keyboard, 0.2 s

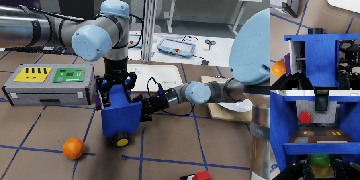R -12 564 499, -93 25 -26, -28 -1 96, 45. L -51 453 487, -1 100 -1, 96 2 26, 61. Camera 642, 3 65 76, 100 -4 0

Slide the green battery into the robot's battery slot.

R> a3 s1 x40 L> x40
